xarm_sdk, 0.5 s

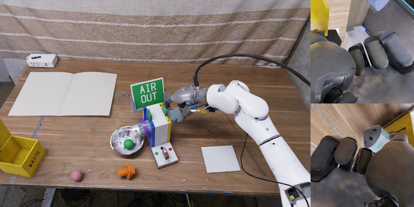R 581 -94 126, -9 24 -97, -94 -33 0, 46, tips -17 -139 238, -16 -193 238, 4 -138 136, 28 -137 128, 36 -151 114. L 469 560 214, 23 26 -94, 62 70 35, 73, tips -64 128 223, -63 211 223, -24 140 124, -1 144 121, 16 150 113. Camera 27 -1 824, 66 -2 -75, -1 -100 1
right.set_servo_cartesian([581.5, -94.5, 126.2, 179.9, 14.7, -70.7])
right.set_gripper_position(415)
right.move_thumb(-16.6, -139.5, 237.6)
right.move_index(-15.6, -193.1, 237.9)
right.move_middle(3.6, -138.4, 136.0)
right.move_ring(28.4, -136.7, 127.7)
right.move_little(36.3, -150.9, 114.0)
left.set_servo_cartesian([469.0, 560.3, 213.5, 159.7, 0.0, 138.4])
left.set_gripper_position(652)
left.move_thumb(-64.2, 128.0, 223.3)
left.move_index(-63.0, 211.1, 223.3)
left.move_middle(-24.2, 140.3, 124.5)
left.move_ring(-0.6, 143.8, 121.0)
left.move_little(16.0, 150.3, 113.2)

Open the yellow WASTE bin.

right.set_servo_cartesian([581.5, -94.2, 126.5, 179.9, 14.8, -70.6])
right.set_gripper_position(0)
right.move_thumb(-16.8, -138.7, 237.7)
right.move_index(-15.5, -192.9, 237.9)
left.set_servo_cartesian([477.6, 594.8, 217.0, 162.7, 0.0, 139.1])
left.set_gripper_position(677)
left.move_thumb(-64.2, 128.2, 223.3)
left.move_index(-62.9, 210.9, 223.3)
